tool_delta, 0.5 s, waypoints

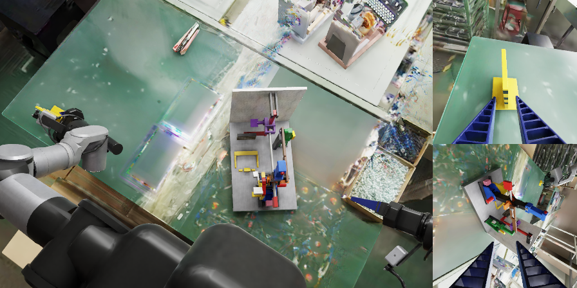R 342 843 100, -68 64 36, -66 -75 9, 36. L -529 1088 407, -69 49 53, 49 -21 85, 32. Camera 1130, 0 96 28, 100 0 0

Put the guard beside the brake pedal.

R500500501500500500501 L499501509500500500499
